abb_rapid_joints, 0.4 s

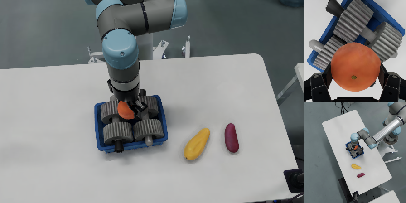R joints 127 -103 -97 -70 90 -121, 531 238 187, 0 0 -100, 37 93 0, 70. Camera 850 440 966, -42 -17 -89, -39 92 1
MoveAbsJ [127.5,-102.6,-96.9,-70.1,90.2,-120.6], vmax, fine, tool0;
g_MoveTo 70.3;

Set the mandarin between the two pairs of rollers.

MoveAbsJ [127.6,-103.4,-98.4,-67.7,90.2,-103.5], vmax, fine, tool0;
g_MoveTo 29.9;
